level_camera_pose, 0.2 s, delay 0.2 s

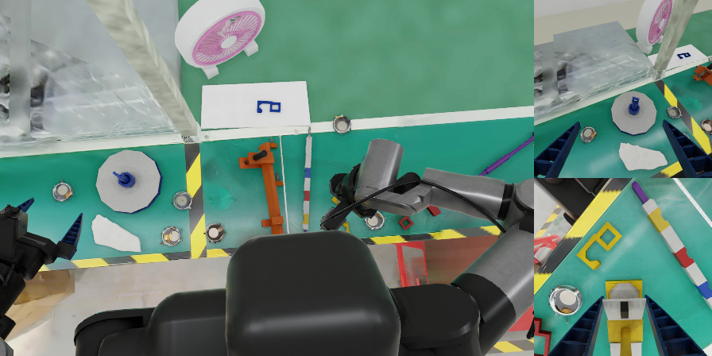R 194 1101 133, -5 100 -6, -77 0 64, 50. L -424 896 85, 24 56 79, 96 0 -29, 101. Camera 1147, 0 99 17, 100 0 0
R549775283495600494423500564050 L394724271524556579596500471101

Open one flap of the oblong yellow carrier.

R551772287476593473424500565007
